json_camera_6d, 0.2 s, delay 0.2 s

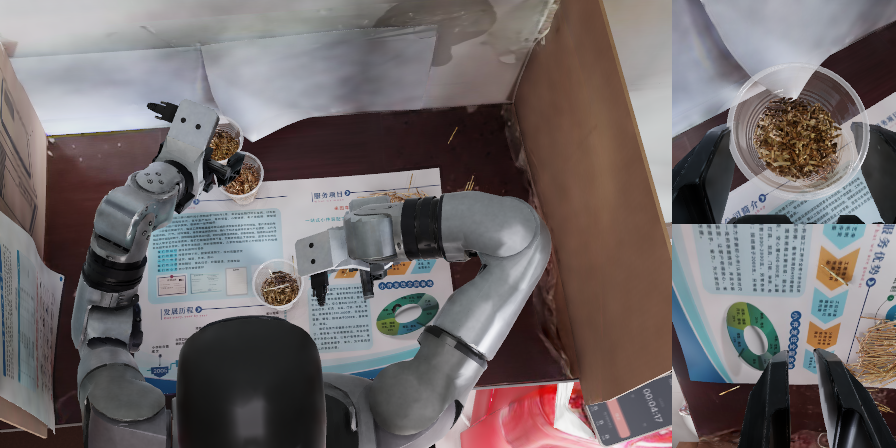R 48 56 1133, 6 33 94, -13 -93 33, 14. L -150 -98 1140, 35 -41 84, 89 44 -15, 62. Camera 1179, 0 -32 -95
{"right": {"position": [0.048, 0.056, 1.133], "rotation": [-0.989, 0.148, 0.015, -0.134, -0.934, 0.331], "gripper": 0.014}, "left": {"position": [-0.150, -0.098, 1.140], "rotation": [0.305, -0.799, -0.519, 0.887, 0.437, -0.152], "gripper": 0.062}}

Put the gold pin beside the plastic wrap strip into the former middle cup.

{"right": {"position": [0.102, 0.057, 1.146], "rotation": [-0.989, 0.135, 0.060, -0.107, -0.936, 0.336], "gripper": 0.016}, "left": {"position": [-0.096, -0.092, 1.135], "rotation": [0.377, -0.753, -0.540, 0.816, 0.546, -0.191], "gripper": 0.048}}
